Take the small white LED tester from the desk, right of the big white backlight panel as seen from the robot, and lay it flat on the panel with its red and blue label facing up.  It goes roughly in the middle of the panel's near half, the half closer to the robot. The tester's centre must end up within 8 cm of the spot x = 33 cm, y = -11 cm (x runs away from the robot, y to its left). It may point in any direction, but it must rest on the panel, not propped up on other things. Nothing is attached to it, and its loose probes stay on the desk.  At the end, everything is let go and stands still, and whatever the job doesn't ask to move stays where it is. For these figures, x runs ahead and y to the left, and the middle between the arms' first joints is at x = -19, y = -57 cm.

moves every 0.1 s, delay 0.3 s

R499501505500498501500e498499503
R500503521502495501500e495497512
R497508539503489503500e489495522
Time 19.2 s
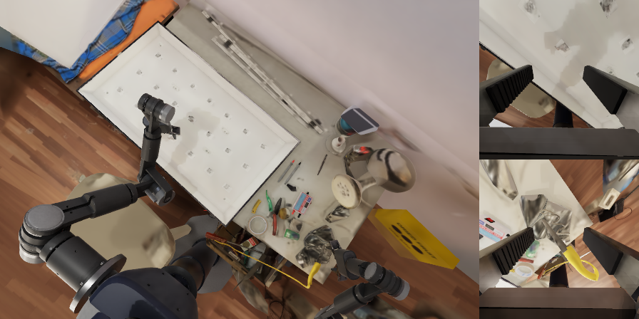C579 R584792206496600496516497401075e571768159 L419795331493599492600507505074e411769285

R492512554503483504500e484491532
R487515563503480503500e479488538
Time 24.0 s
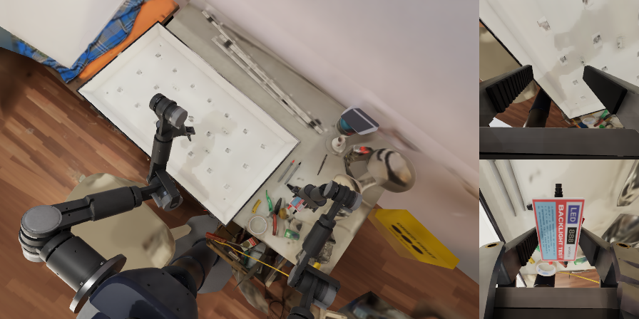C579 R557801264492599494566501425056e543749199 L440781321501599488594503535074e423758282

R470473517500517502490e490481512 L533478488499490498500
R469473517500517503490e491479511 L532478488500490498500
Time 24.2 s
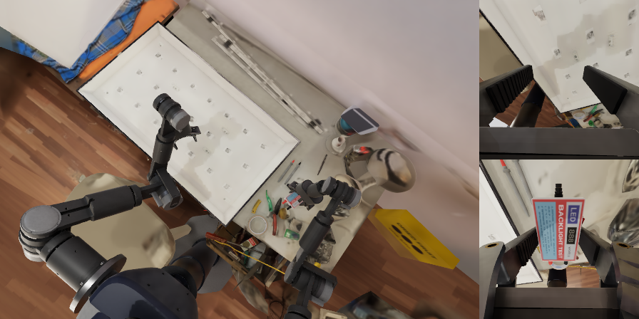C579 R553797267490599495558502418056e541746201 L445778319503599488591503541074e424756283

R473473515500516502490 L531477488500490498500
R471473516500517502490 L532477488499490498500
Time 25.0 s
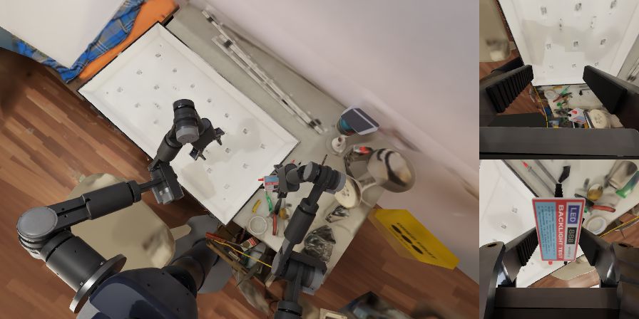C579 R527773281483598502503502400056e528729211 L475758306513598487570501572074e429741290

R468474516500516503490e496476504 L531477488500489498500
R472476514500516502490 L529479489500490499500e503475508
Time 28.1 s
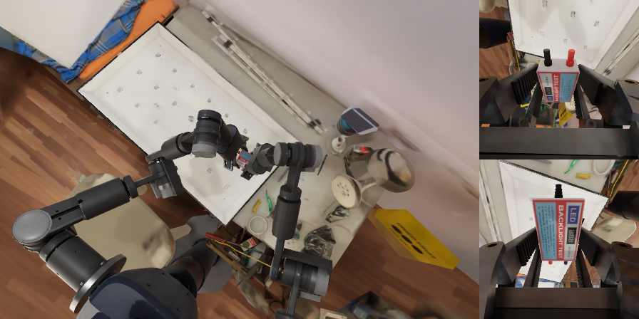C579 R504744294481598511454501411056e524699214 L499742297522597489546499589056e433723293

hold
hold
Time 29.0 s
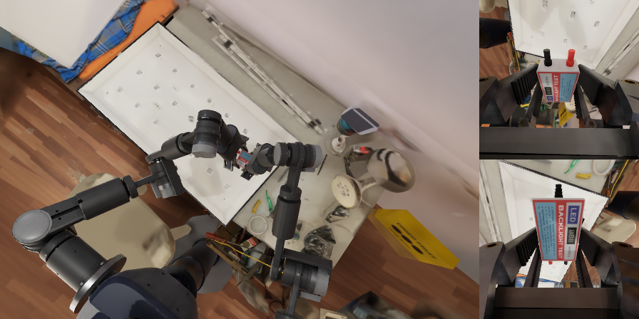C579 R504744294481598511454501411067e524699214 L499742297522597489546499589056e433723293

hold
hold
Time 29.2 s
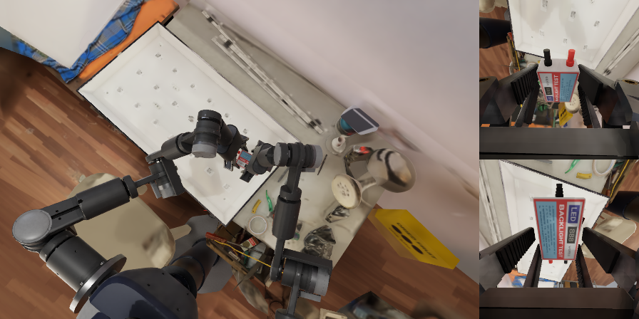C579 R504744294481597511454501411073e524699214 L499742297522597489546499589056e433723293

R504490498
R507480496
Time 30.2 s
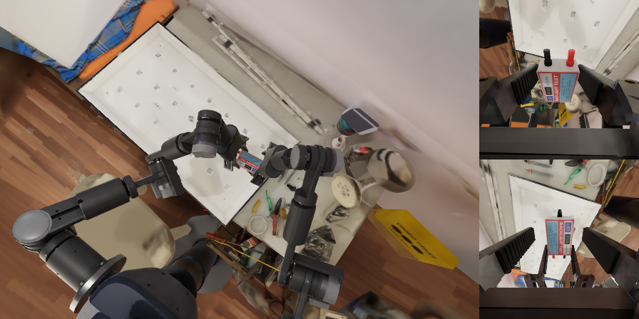C579 R511733290481598511454501411073e529693212 L499742297522597489546499589056e433723293

hold
hold
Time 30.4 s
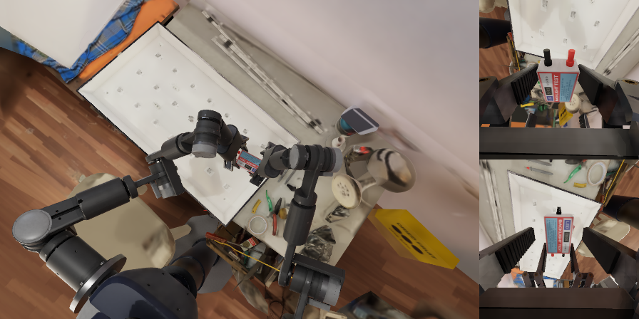C579 R512733290481598511454501411073e529692212 L499742297522597489546499589056e433723293

hold
hold
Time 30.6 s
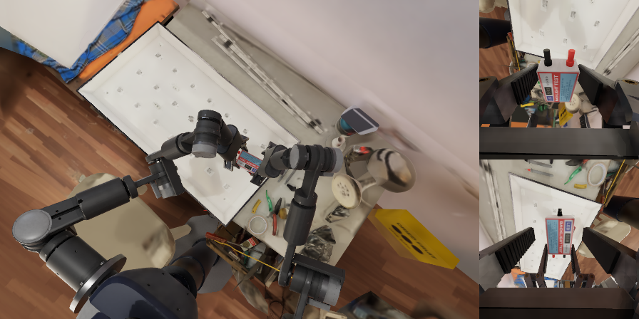C579 R511733290481598511454501411073e529692212 L499742297522597489546499589056e433723293

hold
L499502503e499502501
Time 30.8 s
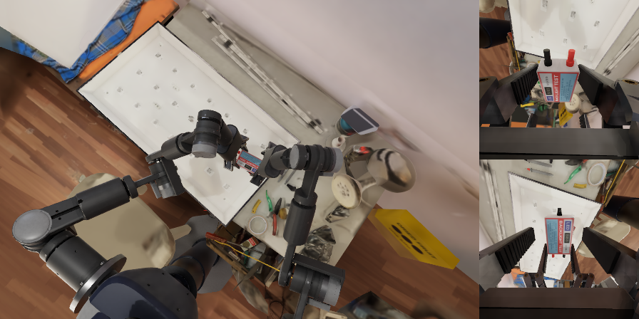C579 R511733290481598511454501411073e529692212 L499742297522597489546499589056e433723293

L495509511498500499490e495508504
L490518521496501498490e490517507
L483527532496501498490e485523510
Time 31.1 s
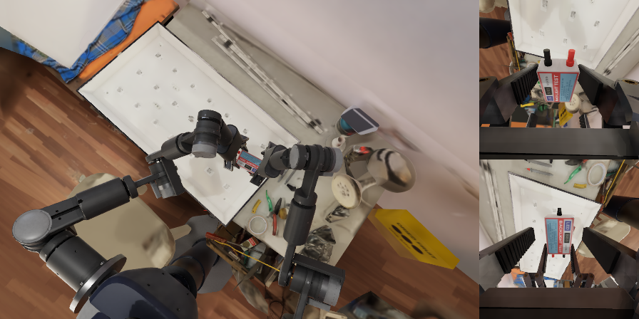C579 R511733290481598511455501411073e529692212 L499742297522597489546499589056e433723293

L476536540495500498490e479529512
L469544546495500498490e474535513
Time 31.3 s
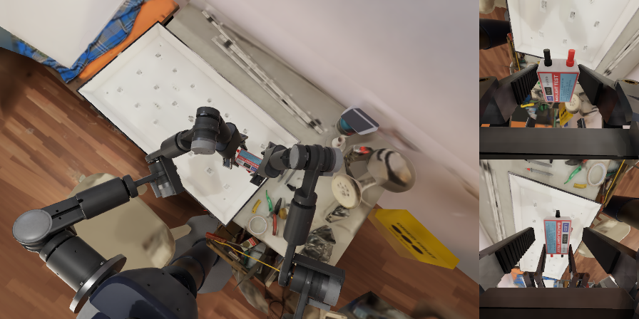C579 R511733290481598511455501411073e529692212 L497746301523596487548501588056e431726295

L459551551495499497490e469539513
L450556552495499497490e465542510
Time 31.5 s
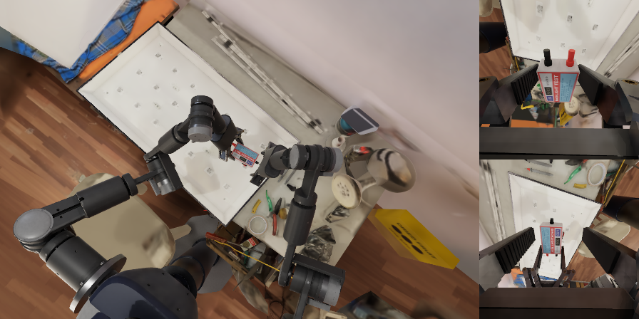C579 R511733290481598511455501411073e529692212 L493753310524596483549503587056e427732297

L441561551496498498490e462541508
L433562548498497499490e459541505
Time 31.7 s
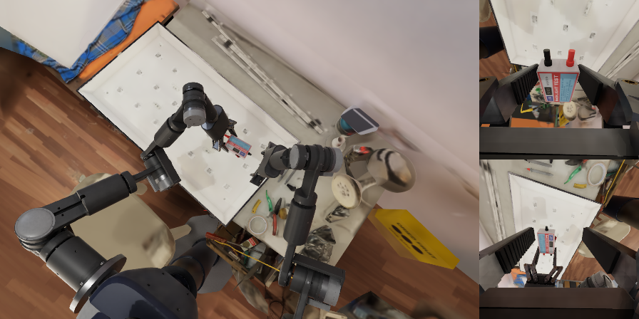C579 R511733290481598511455501411073e529692212 L485763320527594480550504587056e421740300

L426562544499497500490e458539503
L422559538e458536501
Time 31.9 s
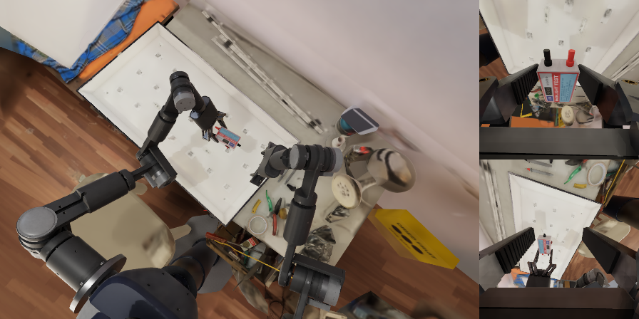C579 R511733290481598511455501411073e529692212 L473775331529593478550505586056e413749302

L419554531500497501490e459532498
L422547524501497502490e461528496
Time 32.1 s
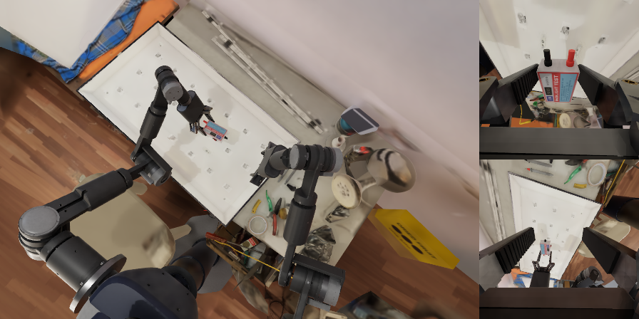C579 R511733290481598511455501411073e529692212 L462785339529593478550505587056e407755303

L429540518501497503490e466523496
L441531513501498503490e472517496
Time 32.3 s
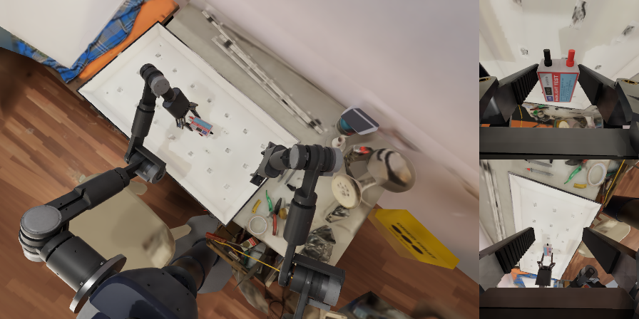C579 R511733290481598511455501411073e529692212 L446797347530593478549505587056e399762303

L456522508e479512497
L473512504501499501490e487508497
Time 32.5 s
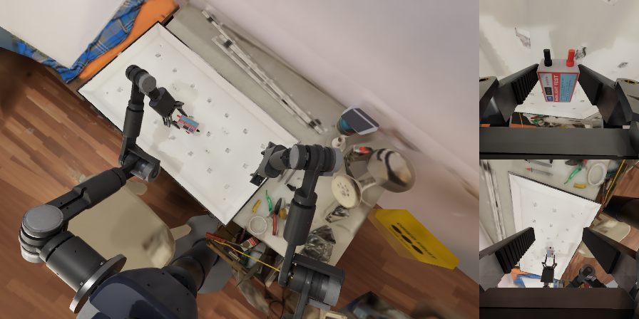C579 R511733290481598511455501411073e529692212 L430806352529594480548504588056e391767302

L489505501e495504498
L497501500
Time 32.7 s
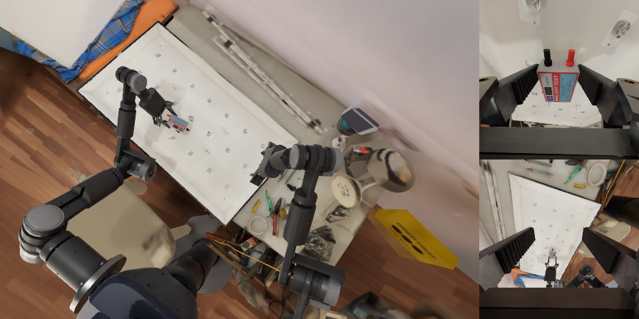C579 R511733290481598511455501411073e529692212 L417813355527594481547504588056e385771302

hold
hold
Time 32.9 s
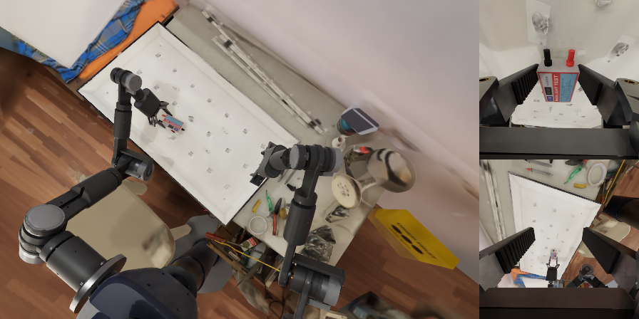C579 R511733290481598511455501411073e529692212 L415814355527595482546504588056e384772301

hold
L500501501
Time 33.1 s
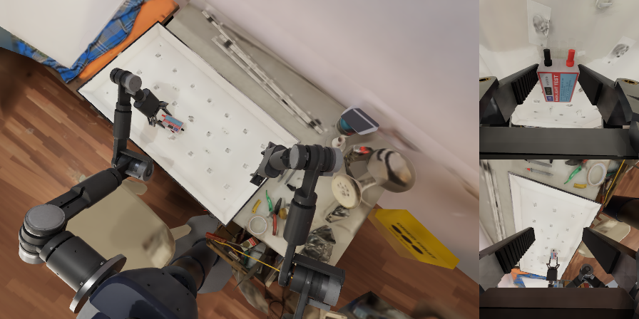C579 R511733290481598511455501411073e529692212 L414814355527595482547504588056e383772301

L500502500
L500503500
L500503500
L500502500
L500503500
L500503500
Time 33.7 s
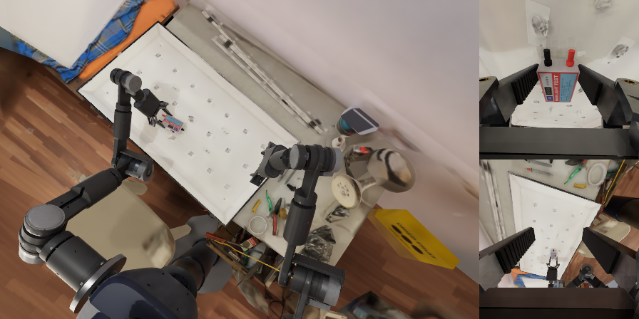C579 R511733290481598511455501411073e529692212 L414814355527595482546504588056e383772301

L500503500
L500503500
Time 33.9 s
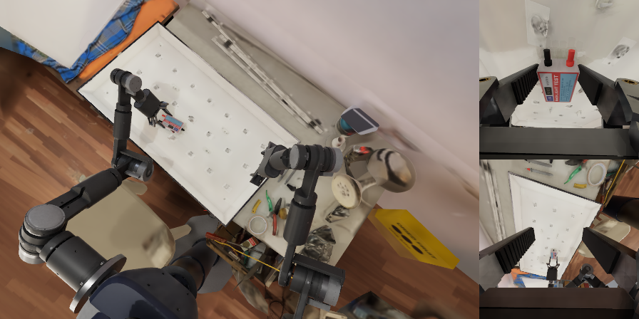C579 R511733290481598511455501411073e529692212 L414815356527595482546504588056e383772301

L500502500
L500502500
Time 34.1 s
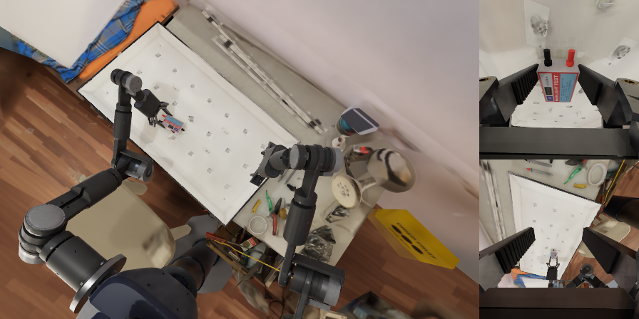C579 R511733290481598511455501411073e529692212 L414815356527595482546504588056e383773301

L500503500
L500503500
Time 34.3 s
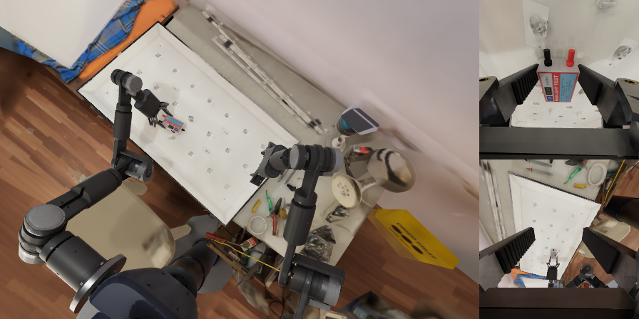C579 R511733290481598511455501411073e529692212 L414816356527595482546504588056e383773301

L500503500
L500503500
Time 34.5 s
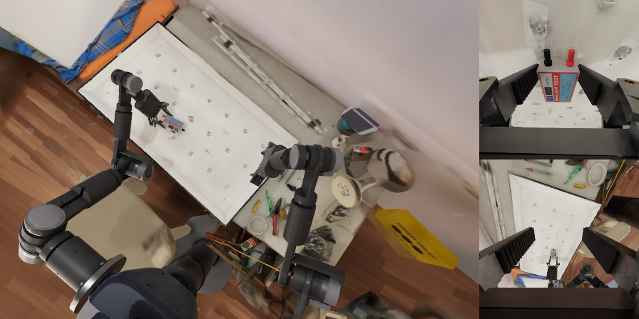C579 R511733290481598511455501411073e529692212 L414816356527595482546504588056e383773300

L499503500
L500500500
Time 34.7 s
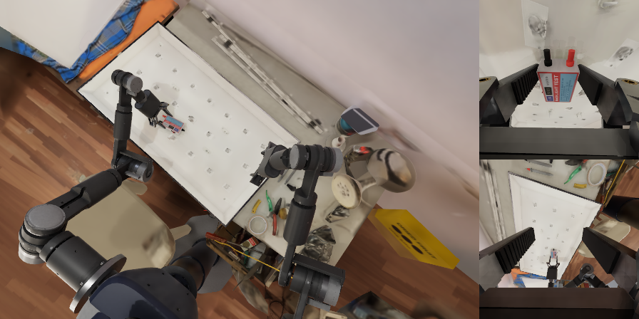C579 R511733290481598511455501411073e529692212 L414817356527595482546504588056e383773300

hold
hold
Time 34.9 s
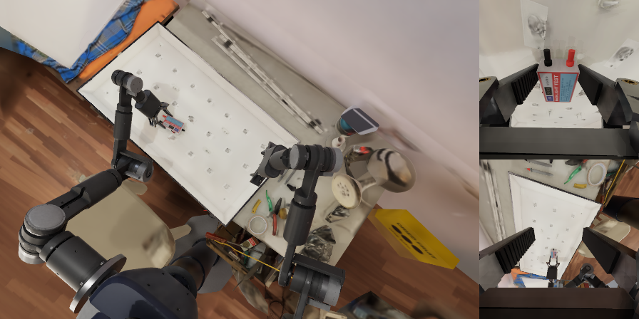C579 R511733290481598511455501411073e529692212 L414817356527595482546504589056e383773300

L500499500
L500498499
hold
L500500500500500500520
L500500500500500500520
L500500500500500500518
L500500500500500500507
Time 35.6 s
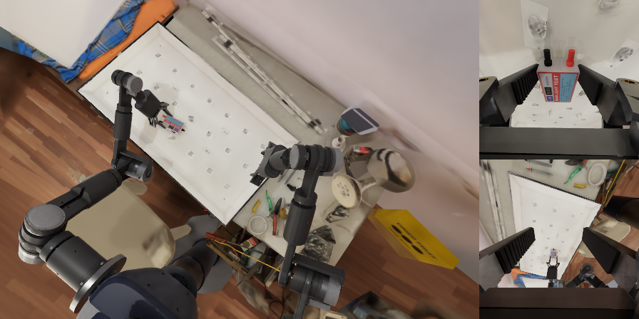C579 R511733290481598511455501411073e529692212 L414817356527595482546504589056e383773300

hold
hold
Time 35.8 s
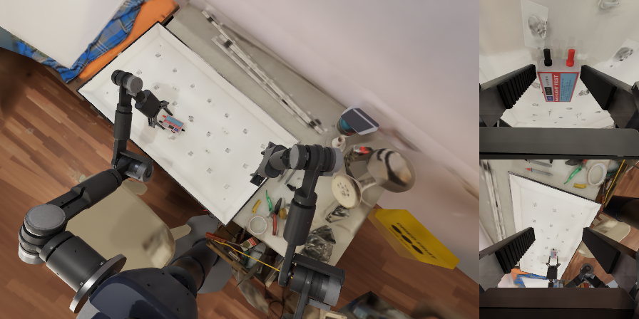C579 R511733290481598511455501411073e529692212 L414817356527595482546504589070e383773300

hold
L497490502
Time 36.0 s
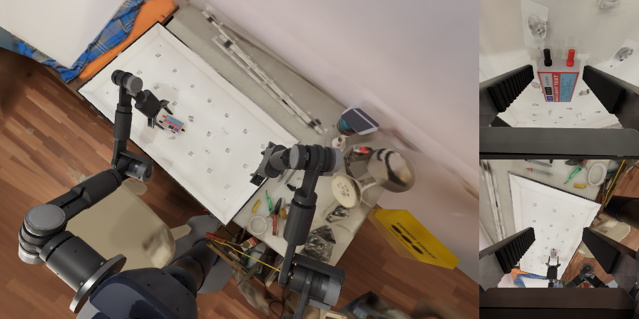C579 R511733290481598511455501411073e529692212 L414817356527595482546504589073e383773300

L495481504
L492468508
L488458510
L489459511
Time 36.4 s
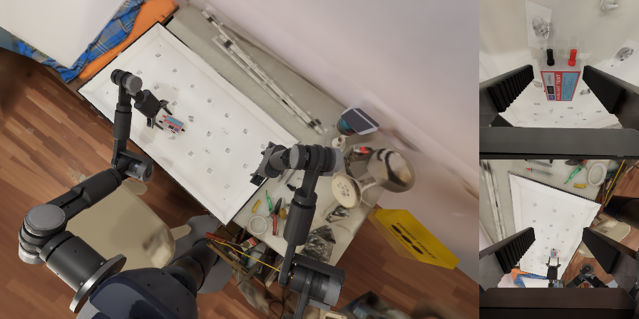C579 R511733290481598511455501411073e529692212 L413814356526595482547504588073e383771302

L491464509
L495480506
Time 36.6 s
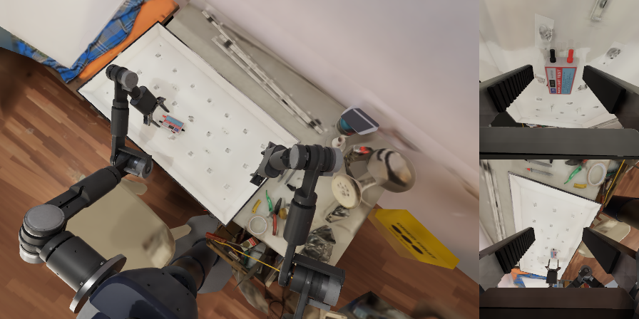C579 R511733290481598511455501411073e529692212 L411808357526595481547505588073e383769305

L499494503
hold
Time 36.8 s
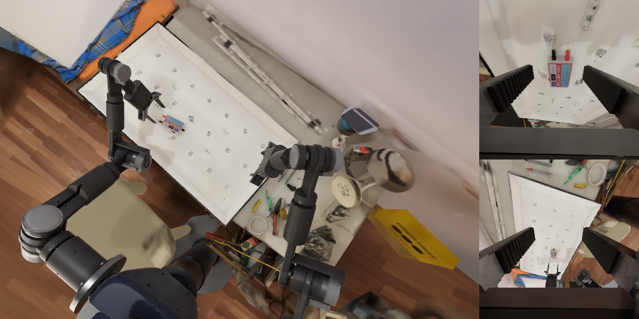C579 R511733290481598511455501411073e529692212 L409799358526595482547504588073e383764308

hold
hold
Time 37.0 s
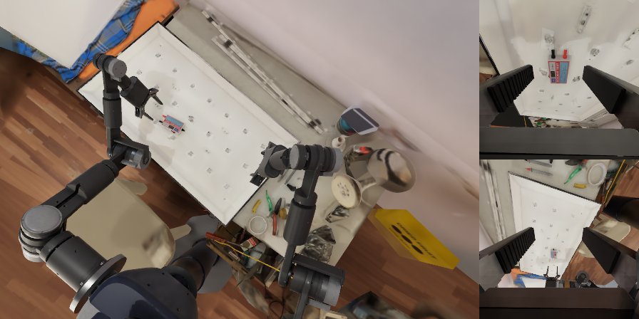C579 R511733290481598511455501411073e529692212 L408796360527595482547503588073e383762310

hold
hold
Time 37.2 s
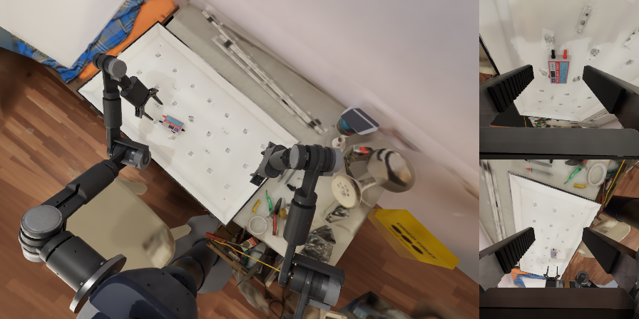C579 R511733290481598511455501411073e529692212 L408796360527595482547503588073e383762310

hold
hold
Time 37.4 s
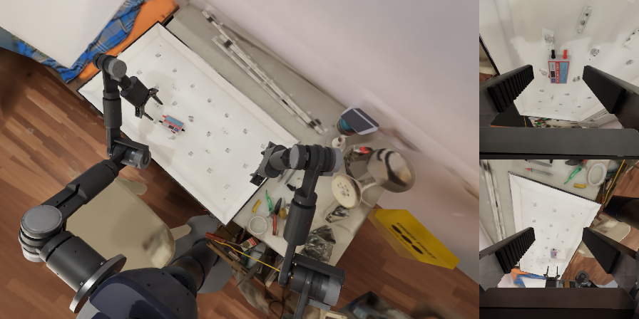C579 R511733290481598511455501411073e529692212 L408796360527595482547503588073e383762310

hold
hold
